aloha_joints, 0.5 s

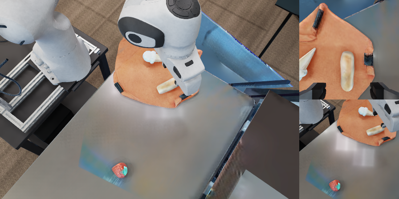R joints 20 -7 -2 -164 -2 156 1, 339 117 102, 0 0 -100, 90 -43 0, 57. Camera 502 -226 795, -22 31 -92, 81 58 0
[0.356, -0.128, -0.027, -2.859, -0.027, 2.730, 0.011, 0.73]

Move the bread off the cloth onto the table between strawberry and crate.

[0.361, 0.073, -0.021, -2.852, 0.025, 2.925, -0.028, 0.74]
